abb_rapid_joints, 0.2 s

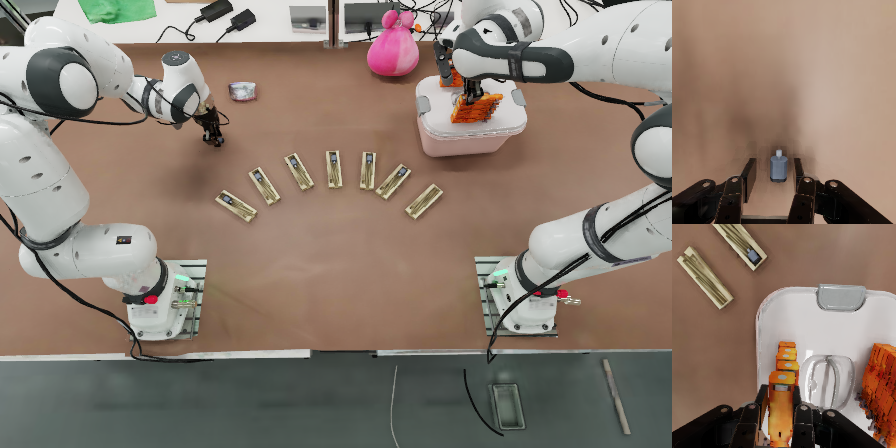R joints 4 -5 19 -126 -12 116 -65, 473 -373 263, 0 -24 -97, 100 8 -2, 24. L joints 3 23 -14 -131 11 154 -110, 516 419 23, -1 0 -100, 100 0 -1, 38. Camera -233 21 1052, 38 -1 -93, -2 -100 0
T_ROB_R: MoveAbsJ [4.0,-5.2,19.1,-125.9,-12.3,116.4,-65.2], vmax, fine, tool0;
T_ROB_R: g_MoveTo 24.0;
T_ROB_L: MoveAbsJ [3.2,23.0,-14.1,-131.4,11.1,154.3,-110.4], vmax, fine, tool0;
T_ROB_L: g_MoveTo 38.0;

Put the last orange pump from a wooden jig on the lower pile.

T_ROB_R: MoveAbsJ [3.9,-4.4,19.1,-126.3,-12.8,118.2,-64.6], vmax, fine, tool0;
T_ROB_R: g_MoveTo 0.0;
T_ROB_L: MoveAbsJ [3.1,24.4,-13.8,-130.6,11.6,155.1,-110.1], vmax, fine, tool0;
T_ROB_L: g_MoveTo 33.9;
